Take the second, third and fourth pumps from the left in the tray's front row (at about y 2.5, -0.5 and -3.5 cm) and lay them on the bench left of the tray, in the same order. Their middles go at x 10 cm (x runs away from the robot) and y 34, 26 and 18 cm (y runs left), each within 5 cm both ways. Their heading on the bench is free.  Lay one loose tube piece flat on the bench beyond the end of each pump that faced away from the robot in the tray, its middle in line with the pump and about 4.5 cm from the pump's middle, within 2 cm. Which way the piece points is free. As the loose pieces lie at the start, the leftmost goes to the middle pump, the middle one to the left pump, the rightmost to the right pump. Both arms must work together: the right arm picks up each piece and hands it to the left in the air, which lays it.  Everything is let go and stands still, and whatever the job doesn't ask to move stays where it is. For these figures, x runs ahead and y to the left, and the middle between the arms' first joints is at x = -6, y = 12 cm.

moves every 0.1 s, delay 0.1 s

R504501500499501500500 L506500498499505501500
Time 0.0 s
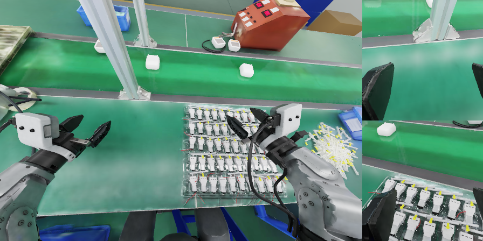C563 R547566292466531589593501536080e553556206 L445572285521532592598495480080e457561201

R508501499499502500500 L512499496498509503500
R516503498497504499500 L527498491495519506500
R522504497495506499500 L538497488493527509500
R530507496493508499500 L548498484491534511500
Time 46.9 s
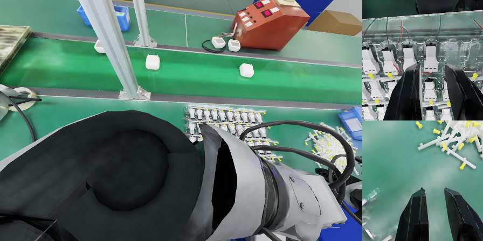C563 R617587253539577550580498440019e569545198 L540584241499600490400499503024e496519250

L500507500
L499514500
L499522500
L498525502
L498521503
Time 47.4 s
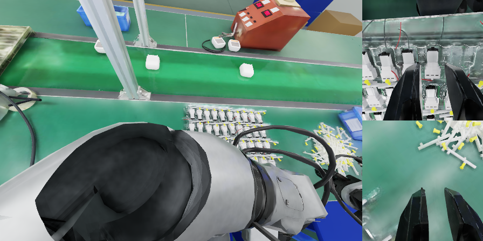C563 R617587253539577550580498440019e569545198 L541590240500599490400500503024e496522248

L498515503
L498509502
L498505500
L498503500500500501485
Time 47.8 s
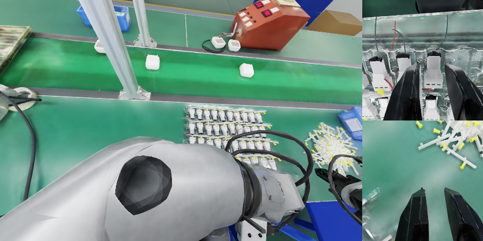C563 R616587253539577550580498440019e569545198 L540594241500600491400500503024e497525247

L499502499500500501485
L499502499500500501492
L498502499500500501492
L498502499500500501492
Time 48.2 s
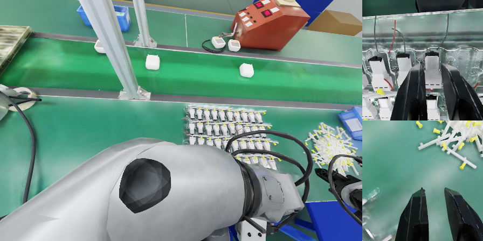C563 R616587253539577550580498440019e569545198 L540594241500600491400500503017e497525247

L498501499
L498491499
L499480499
L501471498
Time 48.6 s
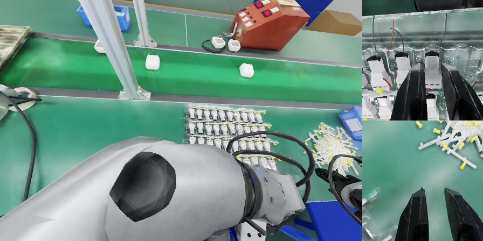C563 R616587253539577550580498440019e569545198 L540593241499600492400499503017e497524247

L502469497
L502479496
L502489496
L502496497
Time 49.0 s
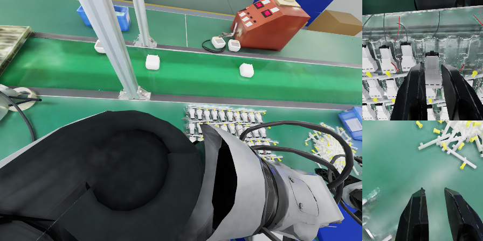C563 R616587253539577550580498440019e569545198 L540585241498600492400499504017e496519250

L502497499
L502497500
L502497500
L501497500
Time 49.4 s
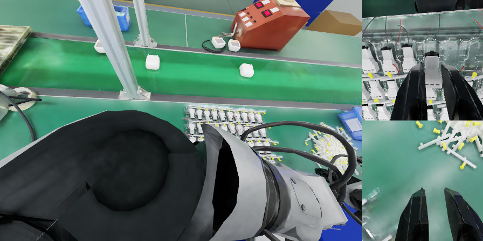C563 R616587253539577550580498440019e569545198 L540584241499600491400499503017e496519250

hold
hold
hold
hold
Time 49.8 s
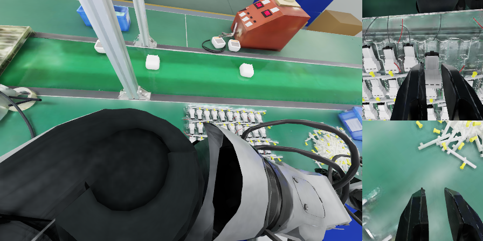C563 R616587253539577550580498440019e569545199 L540584241499600491400499503017e495518250

R506503501500505498500 L491500502
R511505503500510497500 L483500503500499500490
R519507504501517495500 L465501504500498500490
R524509503501520493500 L452502504500498500490
R525510502500522493500 L437502505500498500490
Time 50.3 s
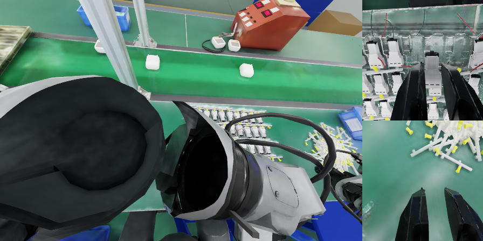C563 R620589255548575545571496430019e568548203 L532583243500600491400500500017e488516254

R526510502500522492500 L431501505500498500490
R526510502500522492500 L427501505500499500490
R525510502500522492500 L428502504500500500490e435490500
R525510503499521492500 L431506502500501501490e438493492
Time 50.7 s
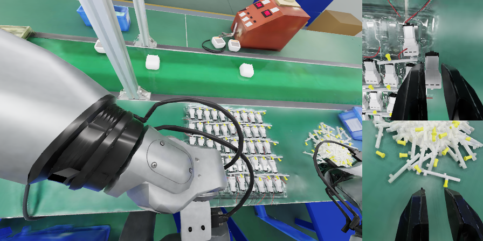C563 R629592256564570530549492413019e566550213 L507583248500600491400500492017e468511259

R524511503499521493500 L436509502499502500490
R520513502499515494500 L459518499499503500490
R514515501499510495500 L479526496499504501490
R506515500498504497500 L494525496499504501490
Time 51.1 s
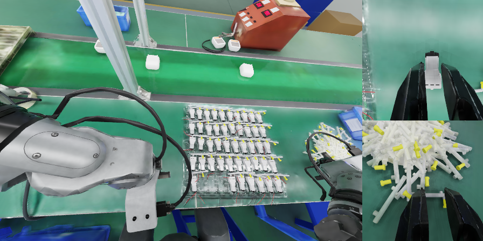C563 R636597257574566514526491404019e567548225 L488587249501600490401500489017e450509255

R501514500 L496518501
R498509501498498499500 L497510501
R495509500497497501500 L498505498
R485510498496497504500 L498503498500501501514
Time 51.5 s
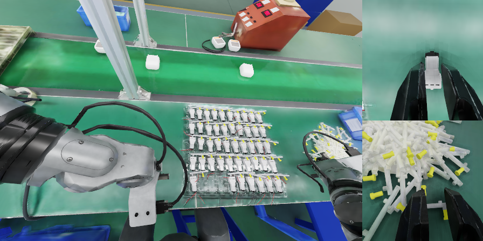C563 R639598257578562512522491403019e569544230 L487592249500600490400500491017e451513256

R474511496496498507500 L498502498500501501514
R462507497497498511500 L498502497500501501510
R452507498496497515500 L498502498
R450507499497496516500 L499501498
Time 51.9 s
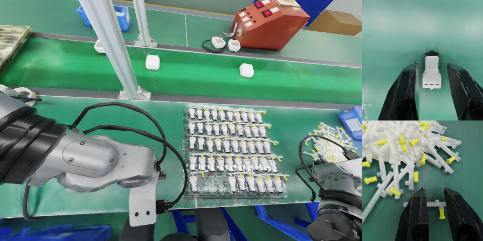C563 R634598254576564510521490403019e564550224 L487593249500600491400499491029e452514256

R451508500497496515500 L499501498
R460508502497496512500
R468509503497496510500
R477502504498496508500
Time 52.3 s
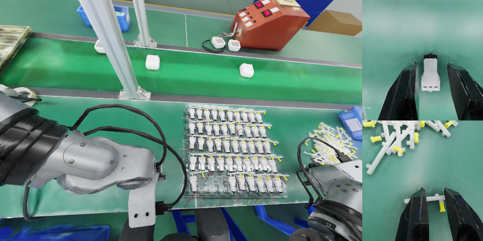C563 R622598251568573508522490403019e557555218 L487593249500600490400499492029e452514256

R483495505499496506500
R486487504500487505500
R491479502501478503500
R493477502503467502500
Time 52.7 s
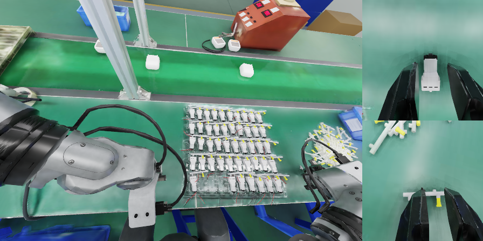C563 R618596248562578513533489406019e558554212 L487593249500600490400499492029e452514256

R492477507505461502500
R488484508505461504500
R487488508505464504500
R489494508505474503500
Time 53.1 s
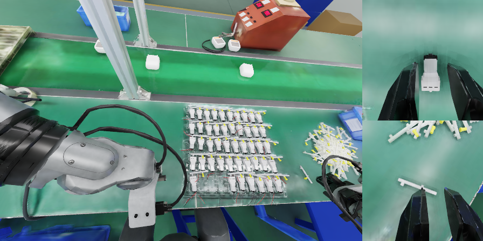C563 R617589247548578540569494428019e565549199 L487593249500600490400499492029e452514256

R492498506504482502500
R495501506502491502500
R499500502500497500500
hold
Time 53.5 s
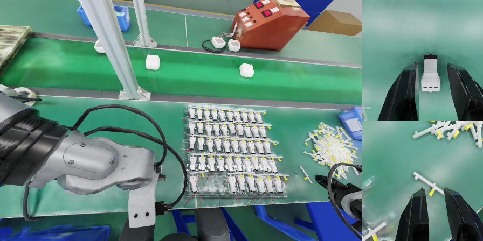C563 R615588248540578549579498439019e567545194 L487593249500600490400499492029e452514256

hold
hold
R500502502500495500500
R501503503500490500500
R502506503499484500500
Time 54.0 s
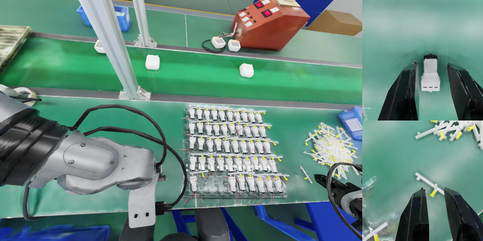C563 R615588249537578551582498443019e569543194 L487593249500600490400499492029e452514256

R503507504499481500500
R502509503499479500500
R501509503499479500500
R502509501499479500500
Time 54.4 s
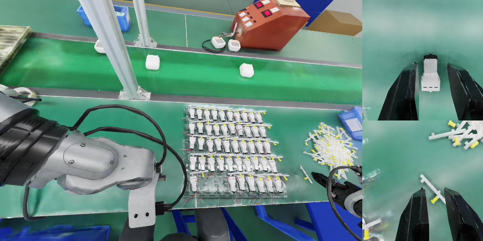C563 R615590251523578559594499465019e573540195 L487593249500600490400499492029e452514256

R502509502499479500500
R502509502499480500500
R502510501498481500500
R502514501498486500500
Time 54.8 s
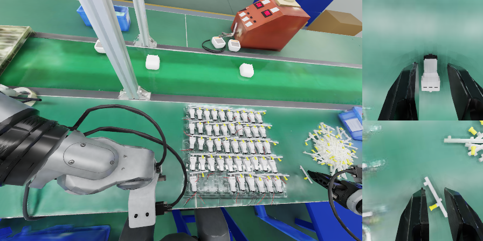C563 R615593254508577563599499489019e576538201 L487593249500600490400499492029e452514256

R503517501498489500500
R502517499498494499500
R503516496498497499500
R501511494
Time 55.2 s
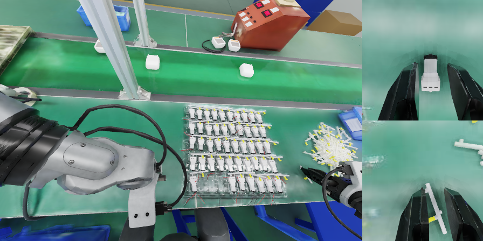C563 R616598256502577563600498498019e577539210 L487593249500600490400499492029e452514256

R500507494
R501503494497500499481
R501503495497501500481
R501503496498501500494
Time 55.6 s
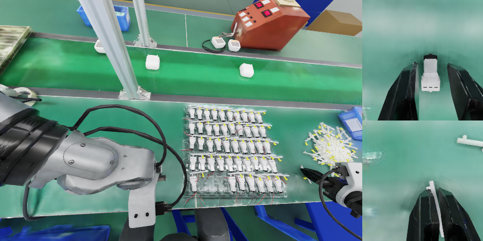C563 R616599256502577564600498499006e577539212 L487593249500600490400499492029e452514256

R500503496498500500495
R500503496
R500502497
R500491496
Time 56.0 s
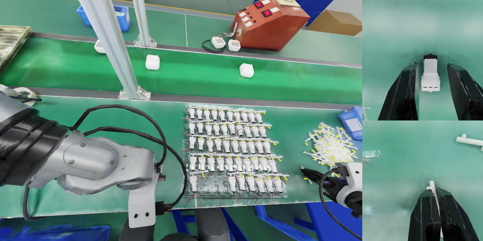C563 R616599256502577563600498500005e577539210 L487593249500600490400499492029e452514256

R500480496
R498470500
R498461512505499501496
R500469513506499500496
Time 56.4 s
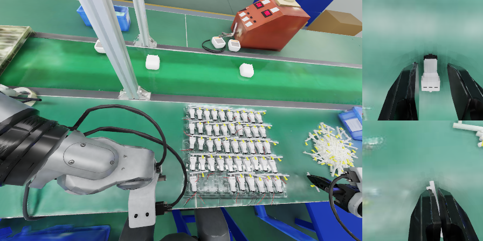C563 R616595251502581559600499498005e578537204 L487593249500600490400499492029e452514256

R500482511505500500496
R501490509504500499496
R501493506503500499496
R502493505503499499496
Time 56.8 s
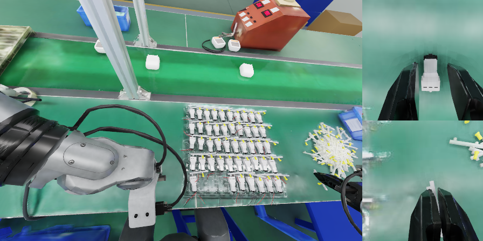C563 R616590252502580560600499498005e578535201 L487593249500600490400499492029e452514256

R502493505504499499496
R501494504
R501495504
R500499502
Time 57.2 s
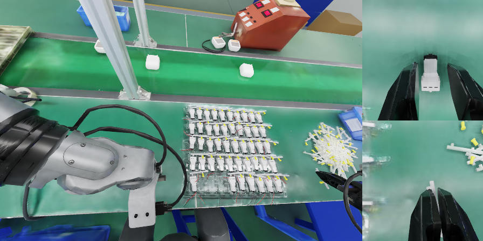C563 R616589253503578562600498498005e578535201 L487593249500600490400499492029e452514256

R500500500
hold
hold
hold
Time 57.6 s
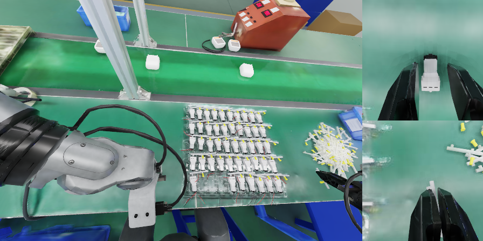C563 R616588253502578562600498498005e578535201 L487593249500600490400499492029e451513256

R494497507 L500495500
R488495513502499500496 L500489500
R476491525504498501496 L500479502498498498500
R466487535506497501496 L501471502496495496500
R455483544508496501496 L502473504490489492500
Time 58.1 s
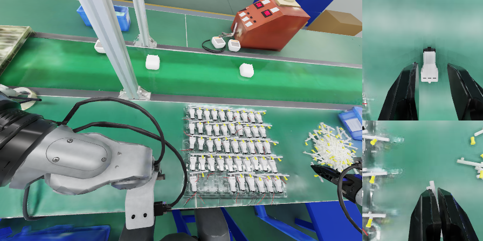C563 R609585261500575566600498501005e577536200 L486587250501600490401500489029e449510255

R449481548508495500496 L503478506485483488500
R439482543507492500496 L503484510481479485500
R433484535505488500496 L505487514481477484500
R426489521502484499496 L506489514481477483500
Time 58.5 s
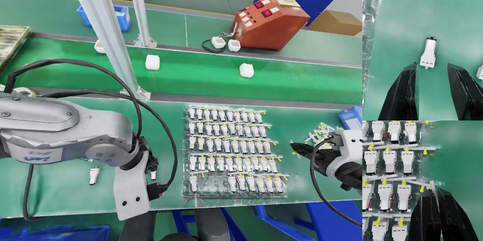C563 R590579276494569572600498510005e575539201 L486582253519594473406509466029e442508251

R423492512500482499496 L506488517482476483500
R420496501497480498496 L505487518482476483500
R419497495496479498496 L505486520482476483500
R419500488495477498496 L505485521483475483500
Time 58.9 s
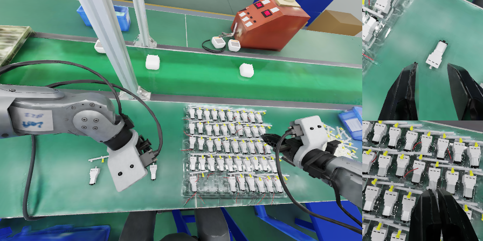C563 R563577278480571568595496532004e574542204 L486580256544581460422513439029e439514249

R420501484494477498496 L504484522484474483500e493520493
R420503480493477498496 L504484523484474483500e494521492
R420503479493476498496 L504484525484474483500
R421506476493473497496 L506484526485475483500
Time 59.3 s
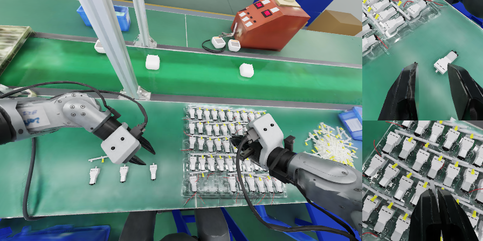C563 R539576275466574558584497554004e571545210 L486578260565564460442508419029e437520246

R422507475494470496496 L506486524485475483500
R428510475495468497496 L508492520488479486496
R434512475496466497496 L511498518491482489500
R452511482498472498496e495491534 L511503512496489494494
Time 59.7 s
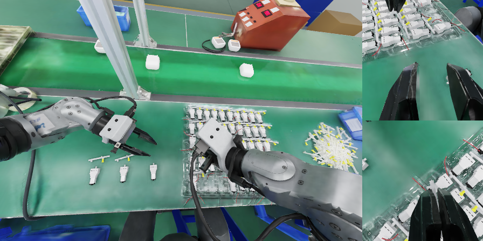C563 R510577267449578537556498583004e564549226 L489576266585543470467499405026e437527245

R464508487499479499496e497490528 L509505508499494497500
R479505490498489500496 L505502506501497498500
R487502493499494501496 L502499506501498499500
R494500496 L500497507502498499500
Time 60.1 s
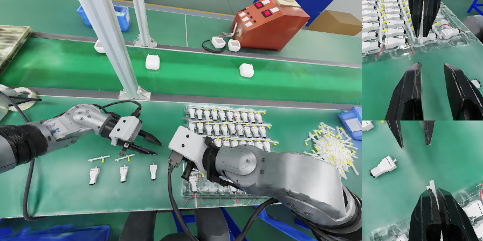C563 R502580264444579526541499591004e563547233 L491579266587541472471497404022e439530245

R495499499 L500497506
R496498500 L500496506
R497498500 L500496506
R498499500 L500497505
